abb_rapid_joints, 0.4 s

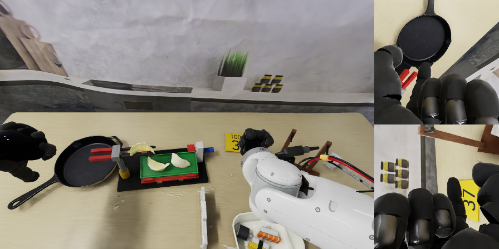R joints -51 -46 20 -100 -104 -1 52, 518 -246 127, 18 -73 -65, -98 -20 -4, 25, tips -39 -146 185, -22 -175 185, -26 -129 97, -21 -133 86, 2 -125 79. L joints 95 -59 -104 -127 68 -35 -62, 413 332 222, 0 8 -100, 100 0 0, 34, tips -39 127 201, -18 166 197, -20 121 110, -9 124 99, -1 121 84. Camera 163 -12 615, 70 1 -72, 0 -100 -1
T_ROB_R: MoveAbsJ [-51.5,-45.8,20.2,-99.9,-104.5,-1.0,52.2], vmax, fine, tool0;
T_ROB_R: g_MoveTo 25.0;
T_ROB_R: Set_thumb [-38.7,-146.1,184.9];
T_ROB_R: Set_index [-21.6,-174.7,184.8];
T_ROB_R: Set_middle [-25.6,-129.2,97.4];
T_ROB_R: Set_ring [-20.9,-133.4,86.3];
T_ROB_R: Set_little [2.0,-124.8,79.2];
T_ROB_L: MoveAbsJ [94.7,-58.7,-104.1,-126.7,68.2,-35.2,-62.0], vmax, fine, tool0;
T_ROB_L: g_MoveTo 33.5;
T_ROB_L: Set_thumb [-38.6,127.3,201.2];
T_ROB_L: Set_index [-18.3,166.2,196.5];
T_ROB_L: Set_middle [-20.3,121.2,109.5];
T_ROB_L: Set_ring [-8.7,123.6,98.9];
T_ROB_L: Set_little [-0.5,121.5,84.1];

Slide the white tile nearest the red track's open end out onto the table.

T_ROB_R: MoveAbsJ [-53.1,-54.8,23.5,-88.1,-107.5,3.4,64.2], vmax, fine, tool0;
T_ROB_R: g_MoveTo 28.1;
T_ROB_R: Set_thumb [-37.9,-146.7,184.7];
T_ROB_R: Set_index [-21.6,-174.6,184.7];
T_ROB_L: g_MoveTo 32.7;
T_ROB_L: Set_thumb [-38.6,127.1,201.2];
T_ROB_L: Set_index [-18.3,166.3,196.6];
